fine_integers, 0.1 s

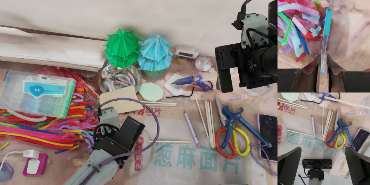R 283 -271 304, 46 2 -89, 1 -100 -2, 87. L 243 85 21, 49 20 -85, 14 -98 -15, 11. Camera 86 17 798, 40 -8 -91, -20 -98 0
28266,-27122,30357,-30359,-139,-7322,8700,24344,8459,2132,-28493,-1436,-7659,1086

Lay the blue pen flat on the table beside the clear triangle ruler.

28255,-27116,30364,-30357,-137,-7321,8700,24263,8487,1861,-28599,-1367,-7095,0
